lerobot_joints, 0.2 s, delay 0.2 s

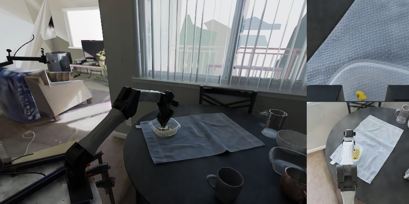R joints 18 154 135 -43 -5 3, 550 193 18, 41 22 -88, 30 -95 -10, 13. Camera 7 -527 587, 50 77 -40, 84 -54 0
{"j1.pos": 17.7, "j2.pos": 154.3, "j3.pos": 135.0, "j4.pos": -43.2, "j5.pos": -4.7, "j6.pos": 2.8, "grip.pos": 17}

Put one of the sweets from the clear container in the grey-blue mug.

{"j1.pos": 17.7, "j2.pos": 144.7, "j3.pos": 133.9, "j4.pos": -42.6, "j5.pos": -4.7, "j6.pos": 2.7, "grip.pos": 12}
